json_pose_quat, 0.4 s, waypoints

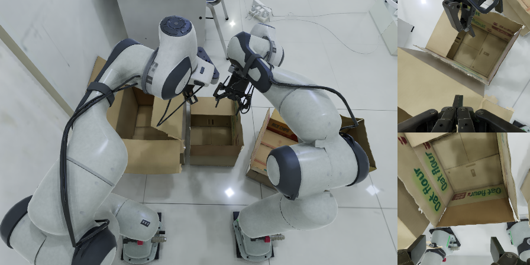R 415 -123 367, -40 29 -87, -34 -93 -15, 88. L 379 38 507, 18 -5 -98, -88 -46 -14, 1. Camera -116 20 1165, 47 -3 -88, -2 -100 2
{"right": {"position": [0.415, -0.123, 0.367], "rotation": [0.116, -0.955, 0.152, 0.227], "gripper": 0.088}, "left": {"position": [0.379, 0.038, 0.507], "rotation": [0.025, -0.849, 0.519, -0.090], "gripper": 0.001}}

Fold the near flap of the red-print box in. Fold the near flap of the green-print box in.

{"right": {"position": [0.315, -0.259, 0.309], "rotation": [0.045, -0.931, 0.215, 0.292]}, "left": {"position": [0.306, -0.059, 0.376], "rotation": [-0.025, -0.750, 0.657, -0.066], "gripper": 0.000}}
